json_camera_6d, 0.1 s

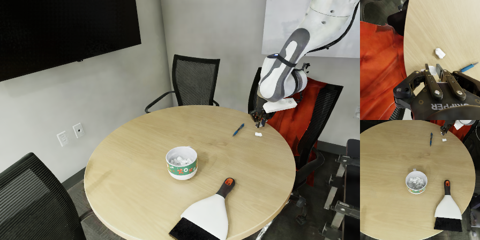R 395 22 1009, 6 79 61, -97 20 -16, 25. Camera 587, -10 -87 -48
{"arm": {"position": [0.395, 0.022, 1.009], "rotation": [0.248, 0.576, -0.779, -0.967, 0.197, -0.162], "gripper": 0.025}}

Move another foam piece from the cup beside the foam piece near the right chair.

{"arm": {"position": [0.399, 0.030, 1.016], "rotation": [0.259, 0.574, -0.777, -0.964, 0.201, -0.173], "gripper": 0.000}}
